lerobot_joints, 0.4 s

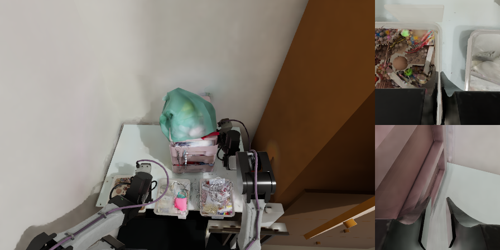R joints 2 123 62 47 -20 2, 552 -149 70, 90 37 -22, 36 -93 -12, 22. L joints -26 63 22 -6 -19 -19, 253 157 39, 71 1 -70, 1 -100 0, 3. Camera -92 -40 868, 67 3 -74, 4 -100 -1
{"right_j1.pos": 2.4, "right_j2.pos": 122.5, "right_j3.pos": 62.4, "right_j4.pos": 46.6, "right_j5.pos": -19.6, "right_j6.pos": 2.1, "right_grip.pos": 26, "left_j1.pos": -25.7, "left_j2.pos": 62.8, "left_j3.pos": 21.7, "left_j4.pos": -6.5, "left_j5.pos": -18.7, "left_j6.pos": -19.2, "left_grip.pos": 3}

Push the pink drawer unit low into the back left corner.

{"right_j1.pos": 8.4, "right_j2.pos": 122.1, "right_j3.pos": 61.0, "right_j4.pos": 46.7, "right_j5.pos": -20.6, "right_j6.pos": 5.5, "right_grip.pos": 29, "left_j1.pos": -25.7, "left_j2.pos": 63.4, "left_j3.pos": 21.9, "left_j4.pos": -7.2, "left_j5.pos": -18.0, "left_j6.pos": -18.8, "left_grip.pos": 0}
